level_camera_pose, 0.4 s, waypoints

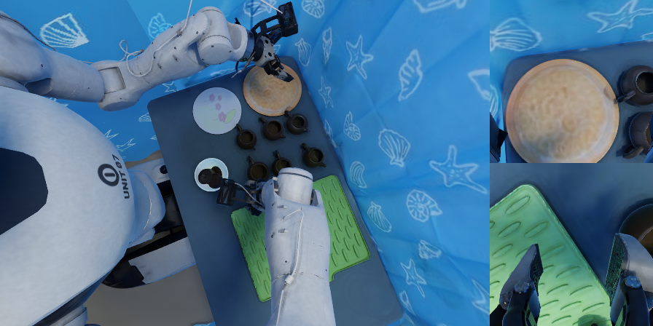R 21 721 25, -35 94 1, 20 7 98, 57. L 126 609 420, 80 57 16, 21 -2 -98, 120. Camera 821, 1 98 18, 100 -1 0
R505680256465594501520507598057 L531652355580557516521498402120

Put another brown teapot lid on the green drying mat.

R480680268453587485474503597057
